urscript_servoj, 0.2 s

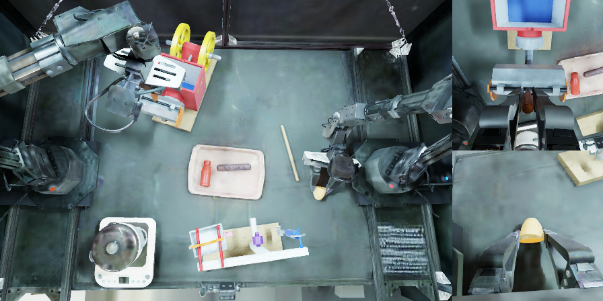R joints -38 11 61 55 64 -163, -51 -274 22, -81 15 -57, 18 98 0, 33. L joints 28 -2 1 -3 95 135, 153 168 251, -9 5 -100, -30 -95 -2, 9. Camera -122 33 850, 22 -4 -97, -1 -100 4
servoj([-0.6674, 0.1945, 1.0680, 0.9560, 1.1245, -2.8524]) # right
rq_move(120) # right
servoj([0.4943, -0.0345, 0.0199, -0.0525, 1.6604, 2.3491]) # left
rq_move(219) # left

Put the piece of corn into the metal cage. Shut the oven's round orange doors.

rq_move(255) # right
servoj([0.4684, -0.0694, 0.0354, -0.0597, 1.6693, 2.3338]) # left
rq_move(228) # left
